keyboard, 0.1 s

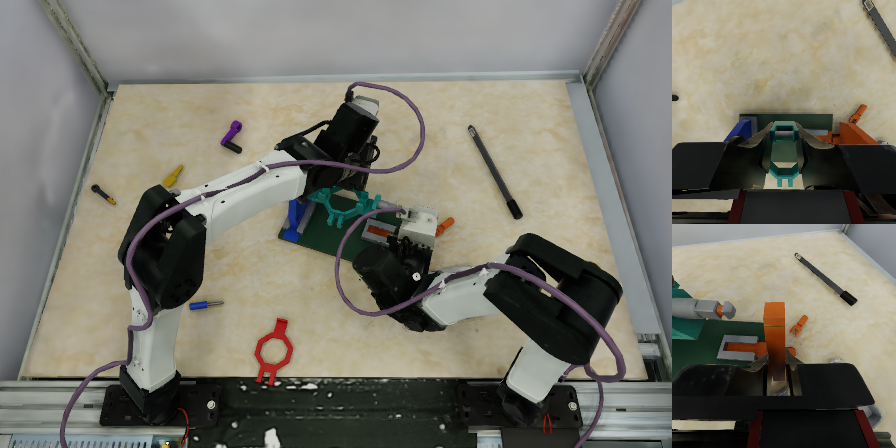R 117 900 459, 29 31 90, 95 -4 -30, 16. L -1 833 574, 24 72 65, 94 0 -34, 32. Camera 953, -3 87 49, 100 4 0

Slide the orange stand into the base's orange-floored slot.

R> x16 L> x32
